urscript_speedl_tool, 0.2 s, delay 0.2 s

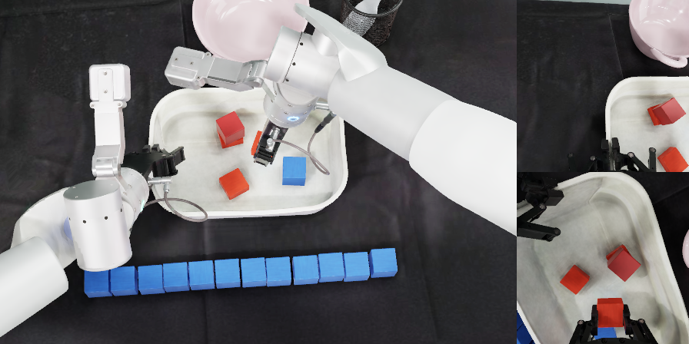R 11 1041 431, -16 99 6, 32 -1 95, 29. L -142 1042 417, 10 76 64, 99 -15 2, 4. Camera 1110, 0 94 35, 100 0 0

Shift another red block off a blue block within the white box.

speedl(in_tool([-0.002, 0.001, 0.051, 0.00, 0.01, 0.07]), a=5) # right
rq_move(255) # right
speedl(in_tool([0.000, 0.000, 0.000, 0.00, 0.00, 0.00]), a=5) # left
rq_move(255) # left
